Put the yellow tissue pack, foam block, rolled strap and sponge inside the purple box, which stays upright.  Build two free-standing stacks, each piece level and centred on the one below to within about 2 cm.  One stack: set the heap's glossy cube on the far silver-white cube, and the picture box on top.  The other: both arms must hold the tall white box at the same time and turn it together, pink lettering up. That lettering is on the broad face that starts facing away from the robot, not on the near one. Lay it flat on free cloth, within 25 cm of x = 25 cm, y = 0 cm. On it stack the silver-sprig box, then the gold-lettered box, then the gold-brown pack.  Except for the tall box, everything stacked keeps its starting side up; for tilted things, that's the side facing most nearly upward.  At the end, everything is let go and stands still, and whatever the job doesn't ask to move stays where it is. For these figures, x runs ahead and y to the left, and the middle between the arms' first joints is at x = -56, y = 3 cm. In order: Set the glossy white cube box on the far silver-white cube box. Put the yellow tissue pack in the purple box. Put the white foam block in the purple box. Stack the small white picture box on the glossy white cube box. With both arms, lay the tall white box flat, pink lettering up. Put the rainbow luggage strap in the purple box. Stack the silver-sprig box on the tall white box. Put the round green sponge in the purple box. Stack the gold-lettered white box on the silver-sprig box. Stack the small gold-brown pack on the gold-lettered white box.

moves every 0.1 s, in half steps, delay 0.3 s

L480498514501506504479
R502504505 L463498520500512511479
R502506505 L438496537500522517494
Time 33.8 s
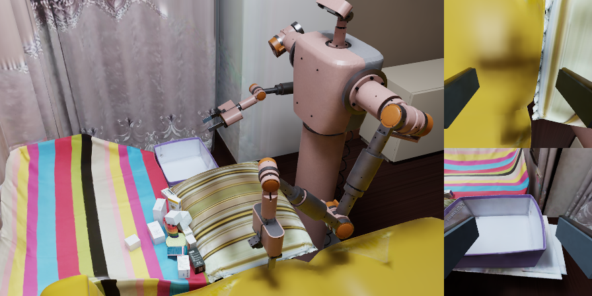C534 R480753668413538469466501594078e618725730 L534752467501600501468499595080e593731481

R502504505 L421496548501528522500
R502504505 L408494560502532524500
R502504505 L400494566503534527500
R501502504 L394492568503534527500
R501502504 L397492567503534527500
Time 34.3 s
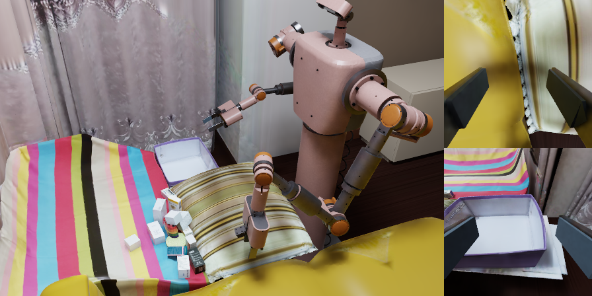C534 R480753668413538468466501594078e618725730 L517751478486599504489494599060e589730483

R503504503 L397494567503534527500
R503504503 L397494567503534527500e477482492
R501504504 L397494567503534527500e475478487
R501504504 L398494565503534527500
R502504505 L407494556502530524500
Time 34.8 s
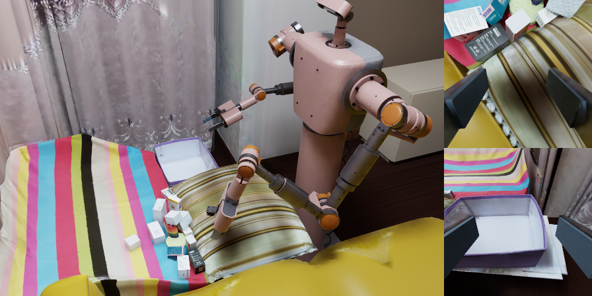C534 R480753668413538468466501594078e618725730 L489750499466592517525492597060e582726486

R503504503 L417494553503526522500
R503504503 L432500541503520516500e476476489
R501502504 L444506531502516513500e478474485
R501502504 L465512515499508508500
R502504505 L480518503
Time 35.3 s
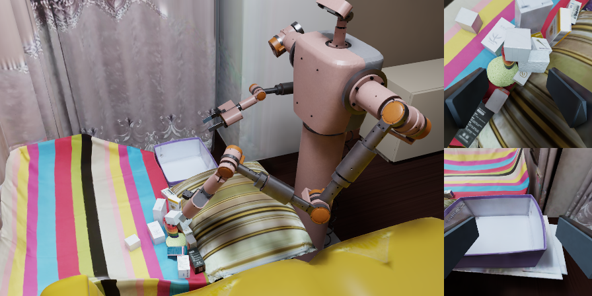C534 R480753668413538468466501594078e618725730 L466748516454583531551497586060e576721487

R502504505 L492512497
R501504504 L498504495e500496487
R501504503 L499502491e503496486
R503502503 L499500491
R502502505 L499500491
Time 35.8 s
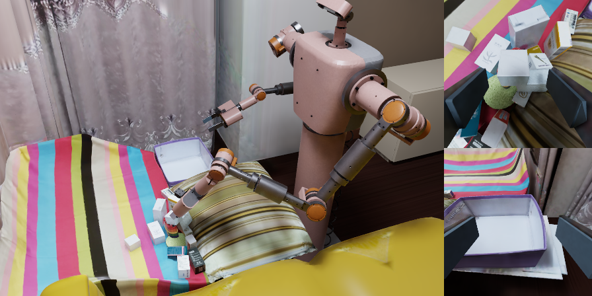C534 R480753668413538468466501594078e618725730 L460751519453582533555498584060e573718486

R501504504 L499500491
R501504504 L500500494
R502504505 L498500493
R503504503 L499500491
R501504503 L501500492
R501502504 L500500494
R502502505 L498500493
R502504505 L498500493
R501504504 L499500491
R501504503 L499500491
R502502505 L499502491
R502504505 L499502496
R501504504
R501504503
R503502503
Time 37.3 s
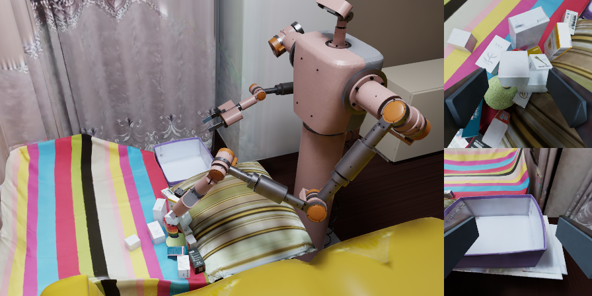C534 R480753668413538468466501594078e618725730 L460751518452582532555499584060e573718485

R502502505
R501504504
R501504504
R502504505
R502504505
R503504503 L493514502
R501502504 L486528503502500501500
R501502504 L481536506
R502504505 L479538511
R503504503 L483532513e494490494
R501504504 L488524510e495490485
R501504504 L494512504
R502504505 L500504500
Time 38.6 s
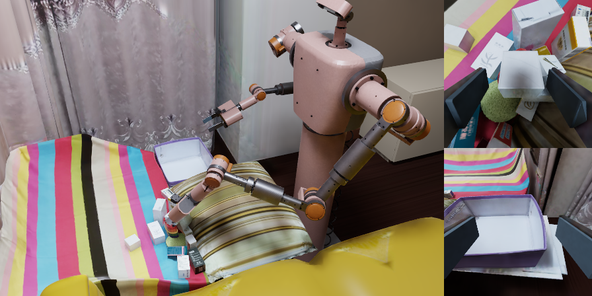C534 R480753668413538468466501594078e618725730 L456759520452581533554498584060e572718486

R503502503
R501502503
R501504504
R502504505
R502504505
R501502504
R501502504
R503504503
R502504505
R501504504
R501502504
R503502503
R503504503
R502504505
R501504504
R501504504
R501502504
R502502505
R503504503
R503504503
R501504504
R501504504
R502504505
R502502505 L500500500500500500495
R501502503 L500500500500500500495
R501504503 L500500500500500500492
R502504505 L500500500500500500492
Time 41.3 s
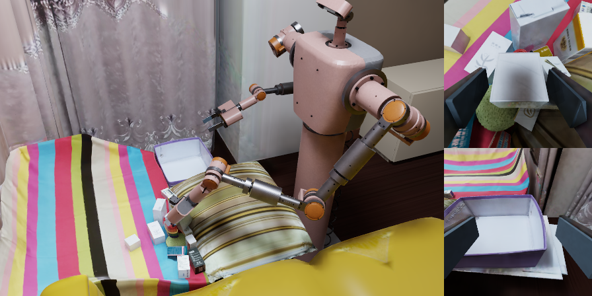C534 R480753668413538468466501594078e618725730 L455761520452581533554499584057e571716485

R502504505 L500500500500500500492
R501504504 L500500500500500500492
R501502504 L500500500500500500492
R502502505 L500500500500500500492
R503504503 L500500500500500500492
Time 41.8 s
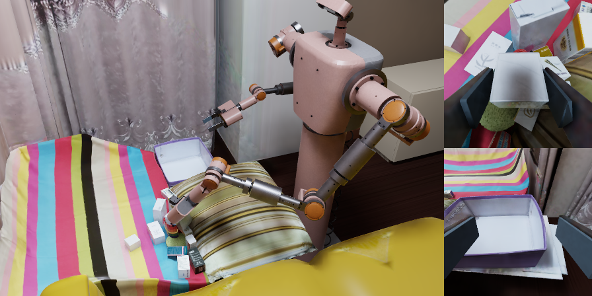C534 R480753668413538468466501594078e618725730 L455761520452581533554499584044e571716485

R501504503 L500500500500500500492
R501504504 L500500500500500500495
R502504505 L500500500500500500495
R502504505 L500500500500500500506
R503504503
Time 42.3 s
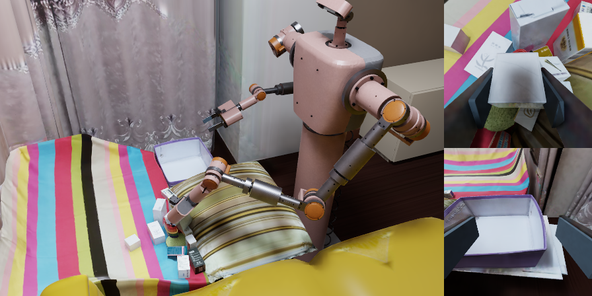C534 R480753668413538468466501594078e618725730 L455761520452581533554499584039e571716485

R501502504
R501502504
R501504504
R503504503
R503504503
R502504505
R501502504
R501502504
R502504505
R502504505
R501504503
R501502503
R502502505
R502504505
R501504504
R501504504
R502504505
R503504503
R501502503
R501502504
R502504505
R502504505
R503504503
R501504503 L494480504
R501504504 L491462507
R502502505 L457462489501484509500
R502502505 L425468473504470518500
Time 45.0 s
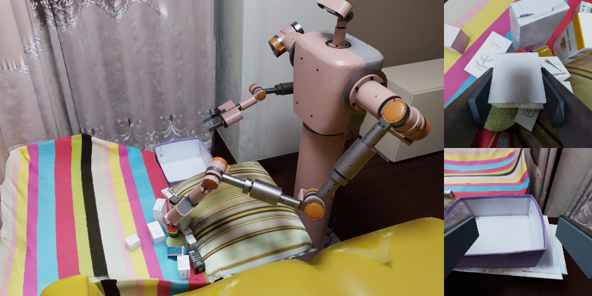C534 R480753668413538468466501594078e618725730 L455760520452582532554499584039e571716486

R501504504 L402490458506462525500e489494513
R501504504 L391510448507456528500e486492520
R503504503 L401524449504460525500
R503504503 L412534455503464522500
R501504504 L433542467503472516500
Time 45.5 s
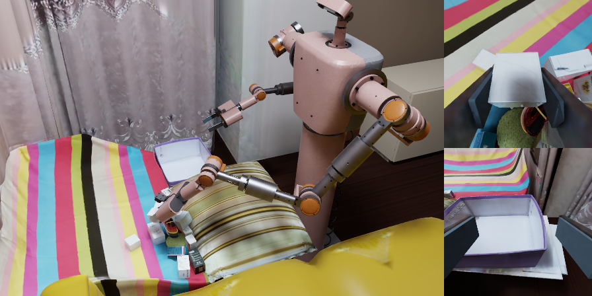C534 R480753668413538468466501594078e618725730 L435754512431570519528501596039e567713490

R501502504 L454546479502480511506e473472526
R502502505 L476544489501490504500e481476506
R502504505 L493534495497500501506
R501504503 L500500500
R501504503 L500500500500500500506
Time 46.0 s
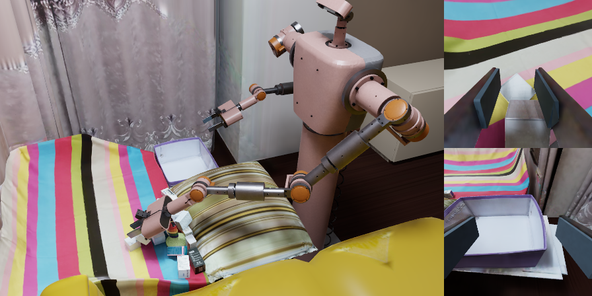C534 R480753668413538468466501594078e618725730 L419763504420560504505500600034e562710498

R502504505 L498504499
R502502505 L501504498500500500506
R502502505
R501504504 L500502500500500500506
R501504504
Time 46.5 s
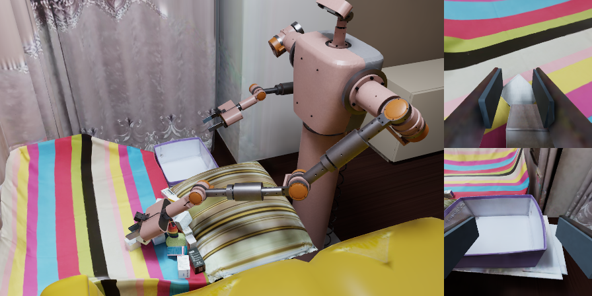C534 R480753668413538468466501594078e618725730 L418765504419559503505501600028e560708498

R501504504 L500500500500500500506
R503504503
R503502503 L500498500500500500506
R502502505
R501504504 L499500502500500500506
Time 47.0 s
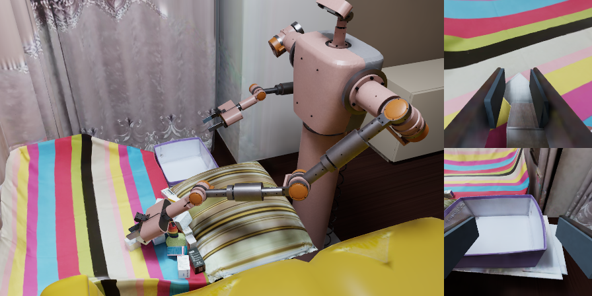C534 R480753668413538468466501594078e618725730 L418765504419559503505501600024e560708498

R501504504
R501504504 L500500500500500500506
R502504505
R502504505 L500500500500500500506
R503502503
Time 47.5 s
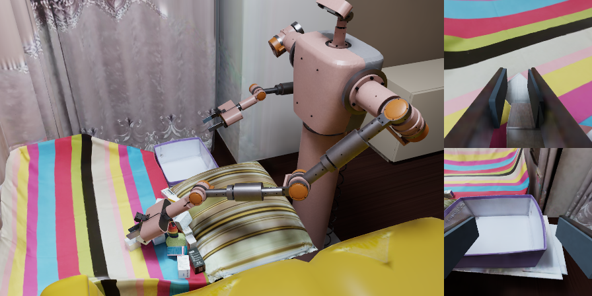C534 R480753668413538468466501594078e618725730 L418765504419559503505501600019e560708498

R501502503 L500500500500500500506
R501504504
R501504504 L500500500500500500506
R502504505
R503504503 L500500500500500500506
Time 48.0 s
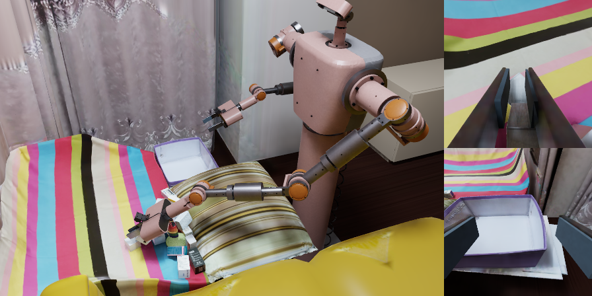C534 R480753668413538468466501594078e618725730 L418765504419559503505501600015e560708498

R501502503
R501502504 L500500500500500500506
R502504505
R502504505 L500500500500500500506
R502504505
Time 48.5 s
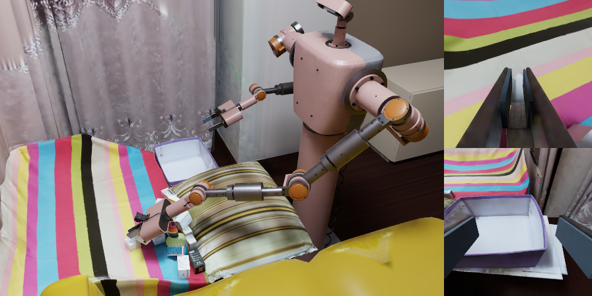C534 R480753668413538468466501594078e618725730 L418765504419559503505501600009e560708498

R501504504 L500500500500500500506
R501504503
R503502503 L500500500500500500506
R502502505
R501504504 L500500500500500500506
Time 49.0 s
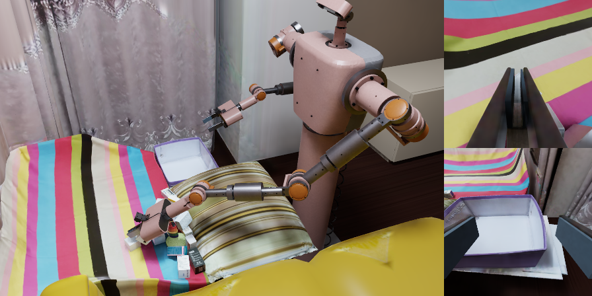C534 R480753668413538468466501594078e618725730 L418765504419559503505501600005e560708498

R501504504
R502504505 L500500500500500500506
R502504505
R501502503
R501502503
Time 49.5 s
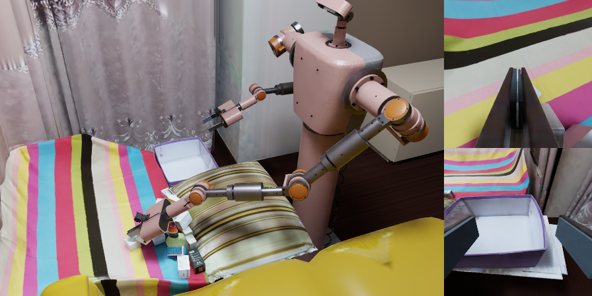C534 R480753668413538468466501594078e618725730 L418765504419559503505501600000e561708498

R502504505 L509486499500500500540
R502504505 L520474499500500500540
R501504504 L531470503501502504540
R501502504 L538474505502502507521e548544456
R503502503 L543484509503502510507e556546457
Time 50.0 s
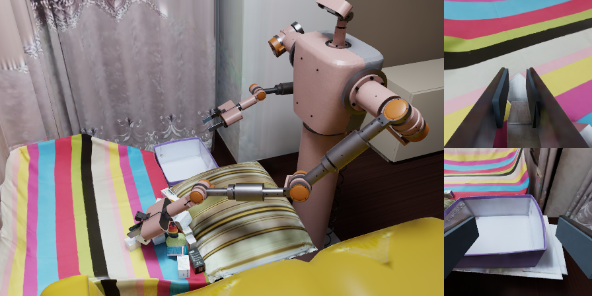C534 R480753668413538468466501594078e618725730 L420762504419559503505501600038e564711496

R503504503 L547496511500506513500
R501504504 L539502510502504511500
R501502504 L527504508504502508500
R502504505 L514502503
R502504505 L504502499
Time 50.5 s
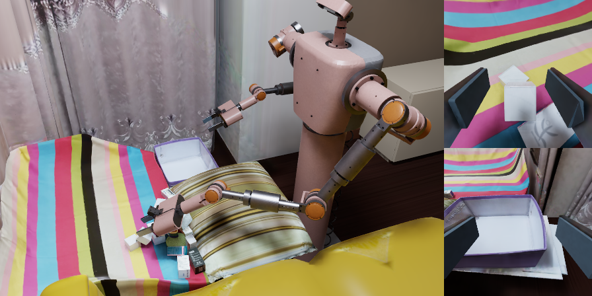C534 R480753668413538468466501594078e618725730 L431759506415552507507499600057e575721489

R501504504
R501502504
R502504505
R503504503
R501504503
R501502504
R502504505
R502504505
R501502504
R501502503
R503504503
R502504505
R502504505
R501504504
R501504504
R501502504
R503502503
R503504503
R501504504
R501502504
R502504505
R502504505
R501504504
R501504503 L492514499499496504500
R503502503 L484530498500494506500
R502502505 L485534499501496504500
R501504504 L490538503
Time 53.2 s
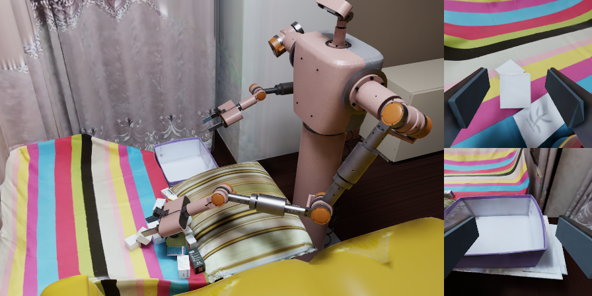C534 R480753668413538468466501594078e618725730 L431759505413549506506499600057e578725490

R501504504 L494530500
R502504505 L496524501
R502504505 L496514499
R501504503 L497504501e497496490
R501502503 Le500496489
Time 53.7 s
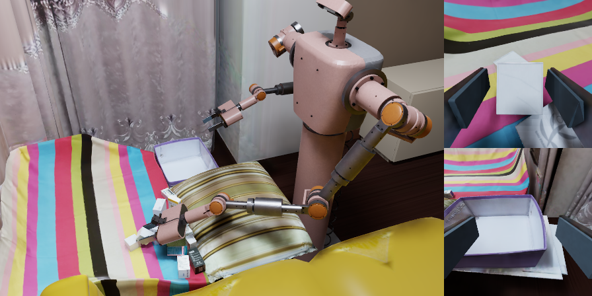C534 R480753668413538468466501594078e618725730 L429769506412548505505499600057e577725495

R502502505
R502504505
R501504504
R501504504
R502504505
